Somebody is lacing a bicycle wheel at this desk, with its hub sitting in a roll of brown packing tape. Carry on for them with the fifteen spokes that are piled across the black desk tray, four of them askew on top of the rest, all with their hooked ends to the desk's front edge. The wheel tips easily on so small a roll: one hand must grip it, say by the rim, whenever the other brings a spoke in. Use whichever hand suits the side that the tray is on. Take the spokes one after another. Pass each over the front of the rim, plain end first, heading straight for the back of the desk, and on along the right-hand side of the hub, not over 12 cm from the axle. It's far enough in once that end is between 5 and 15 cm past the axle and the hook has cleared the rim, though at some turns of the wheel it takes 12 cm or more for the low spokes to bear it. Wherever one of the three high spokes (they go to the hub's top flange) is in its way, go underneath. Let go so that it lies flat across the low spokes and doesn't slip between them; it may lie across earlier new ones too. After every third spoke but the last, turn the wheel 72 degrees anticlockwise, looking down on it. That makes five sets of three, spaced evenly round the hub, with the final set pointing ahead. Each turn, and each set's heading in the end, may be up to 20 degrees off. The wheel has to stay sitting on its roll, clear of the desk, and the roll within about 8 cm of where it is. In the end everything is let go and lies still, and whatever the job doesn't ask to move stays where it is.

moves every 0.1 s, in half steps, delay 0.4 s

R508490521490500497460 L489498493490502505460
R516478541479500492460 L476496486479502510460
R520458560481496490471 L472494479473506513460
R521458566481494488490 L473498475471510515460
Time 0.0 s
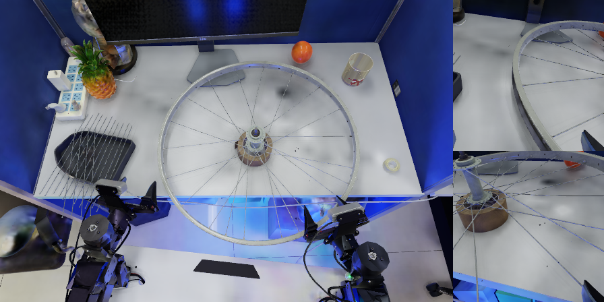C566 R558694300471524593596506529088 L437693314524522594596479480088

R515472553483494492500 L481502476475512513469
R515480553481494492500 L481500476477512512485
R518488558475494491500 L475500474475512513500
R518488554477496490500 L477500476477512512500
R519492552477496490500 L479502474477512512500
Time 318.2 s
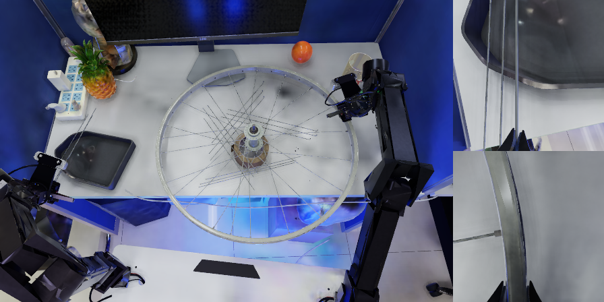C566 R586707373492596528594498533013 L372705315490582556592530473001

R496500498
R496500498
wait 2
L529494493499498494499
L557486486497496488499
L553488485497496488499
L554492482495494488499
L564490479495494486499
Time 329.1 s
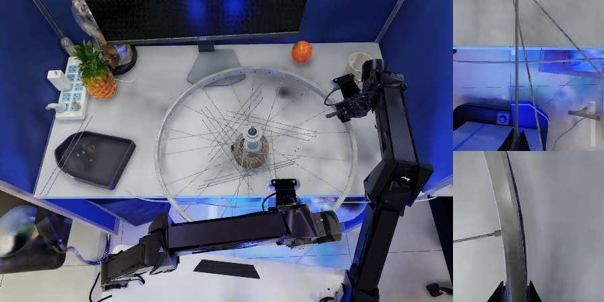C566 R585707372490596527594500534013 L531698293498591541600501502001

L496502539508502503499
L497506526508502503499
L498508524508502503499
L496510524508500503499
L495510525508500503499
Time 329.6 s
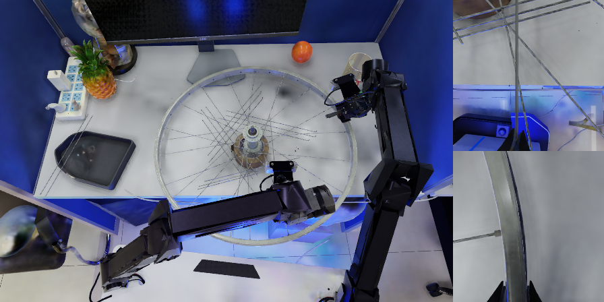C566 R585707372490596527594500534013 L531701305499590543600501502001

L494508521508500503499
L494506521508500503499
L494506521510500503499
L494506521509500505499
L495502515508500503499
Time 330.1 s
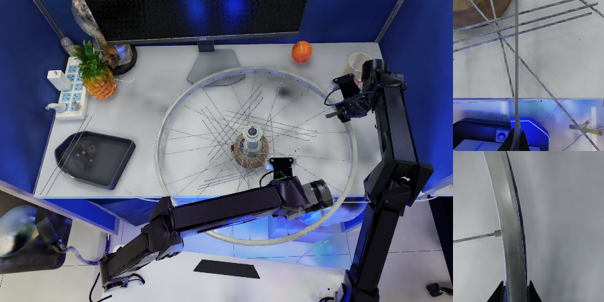C566 R585707372490596527594500534013 L531704308499590543600500501001

L495498513508500503499
L495498513508500503499
L497498512506500501499
L497498512506500501499
L497498512506500501499
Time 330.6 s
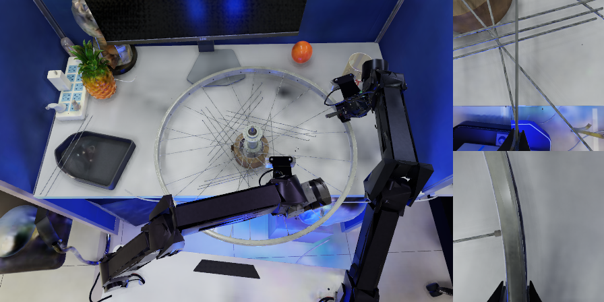C566 R585707372490596527594500534013 L531706310499590544600501500001

L497496510506498501499
L497496510506498501499
L496498504
L500500496
L499500494
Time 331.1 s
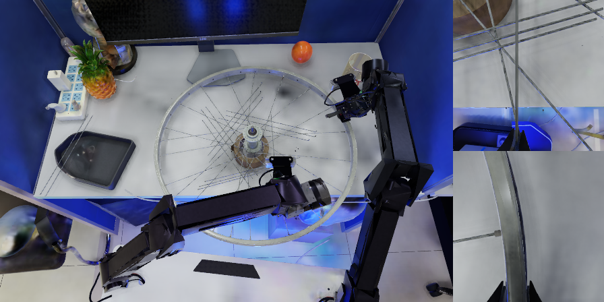C566 R585707372490596527594500534013 L531706310499589545600501500001

L500500496
hold
hold
hold
hold
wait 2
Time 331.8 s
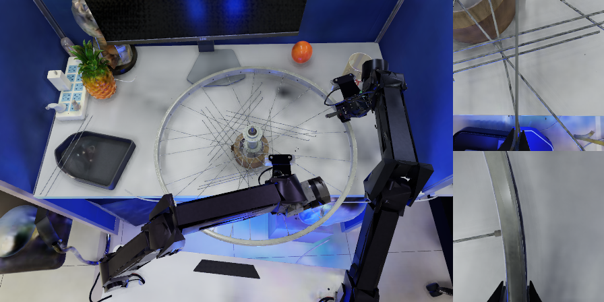C566 R585707372490596527594500534013 L531705312498588547600502501001

L500500500500500500514
L500500500500500500510
L500500500500500500506
hold
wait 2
L495470490
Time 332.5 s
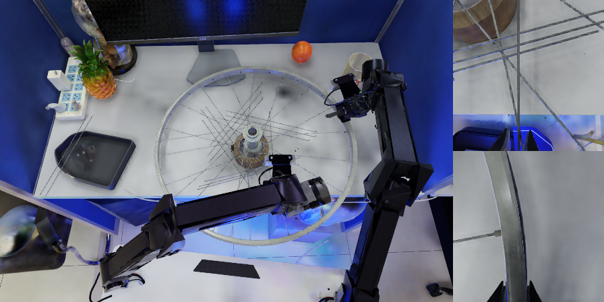C566 R585707372490596527594500534013 L531705312498588547600502501011

L492438483
L466436481500502504500
L438448486501502506500
L429460491503502508500
L426476500503504508500
L424488502503506508500
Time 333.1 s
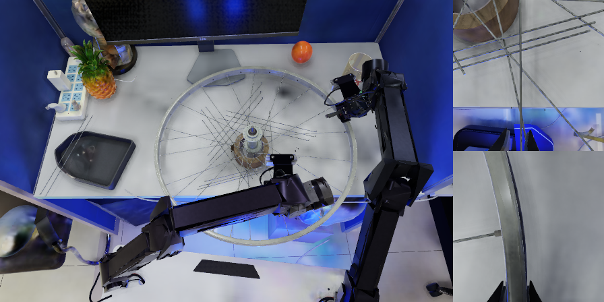C566 R585707372490596527594500534013 L530700309498588547600503500011

L424494506503504506500
L454494507
L454494505504504502500
L438496504503506506500
L424492504503504508500
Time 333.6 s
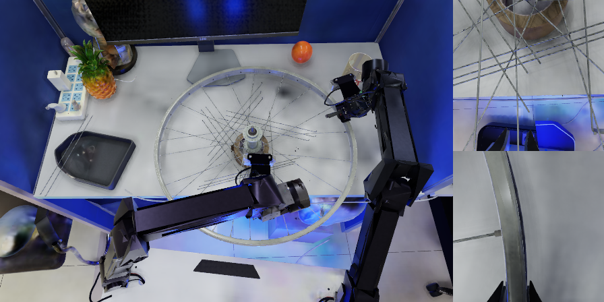C566 R585707372490596527594500534013 L512693307493588547600509498011

L452494507
L452496503502504504500
L438498502503506506500
L424494504505506508500
L452496505504504504500
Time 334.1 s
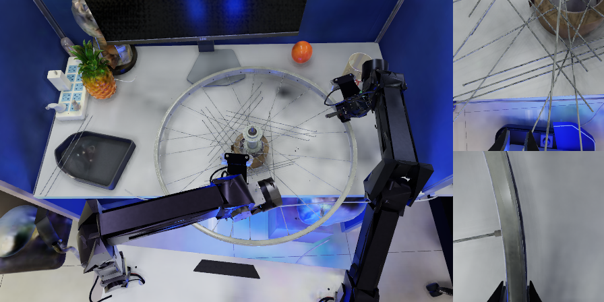C566 R585707372490596527594500534013 L498692307490587549599514495011

L452498505502504504500
L438500504503504506500
L424498504503504508500
L452498503503504506500
L452498503503504506500
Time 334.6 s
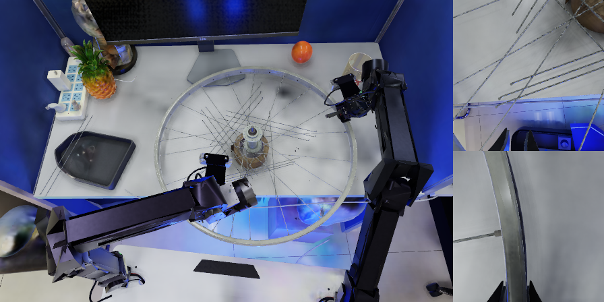C566 R585707372490596527594500534013 L485692307488586550598518493011

L436500503503504508500
L422498504503504508500
L450498503503504506500
L452498503503506506500
L438502502501506508500
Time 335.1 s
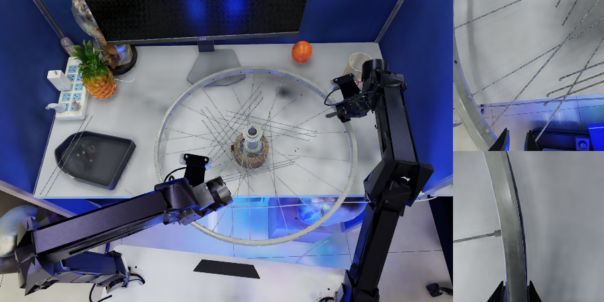C566 R585707372490596527594500534013 L470692307485585551597523491011

L424500502501506510500
L452500503501504508500
L452500503503504506500
L436502501503506508500
L424500502503506510500
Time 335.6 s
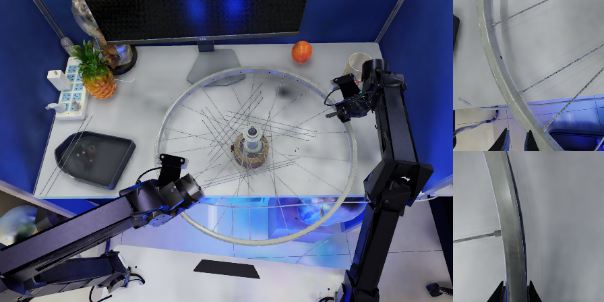C566 R585707372490596527594500534013 L455691307482583552596527489011

L454502503501506506500
L456504503501506506500
L442506502501506506500
L430504501501508508500
L458504502499508506500
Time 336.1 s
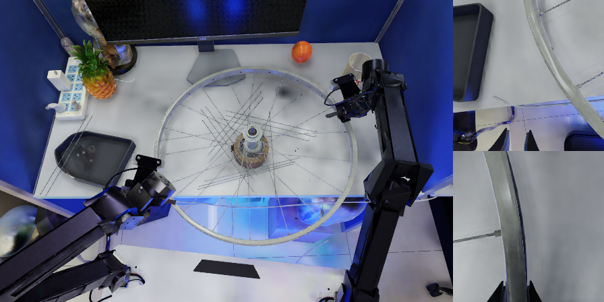C566 R585707372490596527594500534013 L440691307479581554594533487011

L460506502499510506500
L444508504500508504500
L432506503503510506500
L462504506502512504500
L463504508501512506500
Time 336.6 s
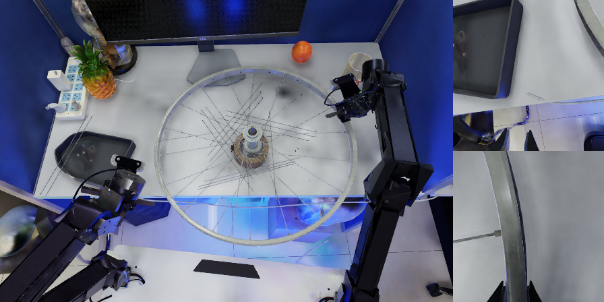C566 R585707372490596527594500534013 L426691307476580555591538486011

L446506508503510506500
L432508507503510508500
L461504510503512506500
L463504512505514506500
L447508512505512506500
